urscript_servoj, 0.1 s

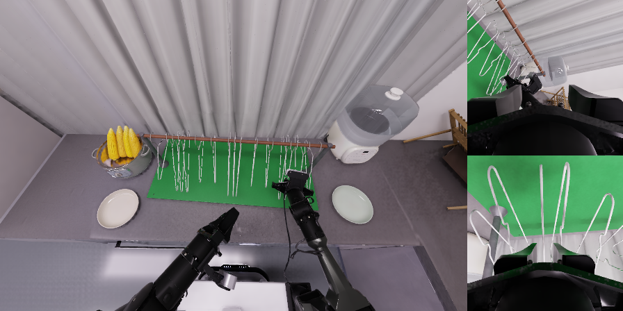R joints 15 89 -78 -27 42 40, 435 -256 192, 73 -15 -67, 22 98 2, 21. L joints -65 77 -100 35 49 75, 236 4 436, 76 -62 -19, -3 -33 94, 60. Camera 150 -9 865, 53 0 -85, 0 -100 0
servoj([0.2542, 1.5548, -1.3639, -0.4674, 0.7397, 0.6960]) # right
rq_move(193) # right
servoj([-1.1352, 1.3400, -1.7527, 0.6058, 0.8561, 1.3024]) # left
rq_move(77) # left

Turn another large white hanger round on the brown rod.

servoj([0.2412, 1.6044, -1.3232, -0.5207, 0.6779, 0.7444]) # right
rq_move(76) # left
